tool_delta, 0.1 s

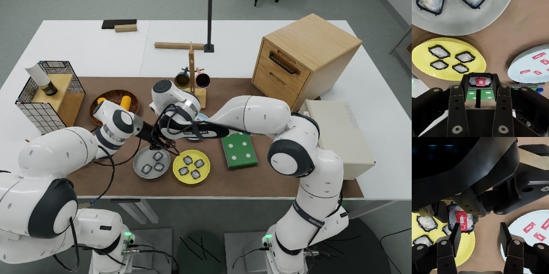R -145 907 572, 0 100 1, -3 -1 100, 53. L -166 919 546, 65 76 1, -3 1 100, 37. Camera 1037, 1 85 53, 100 -2 0

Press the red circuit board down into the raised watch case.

R502503503501499501499 L500500500500500500463
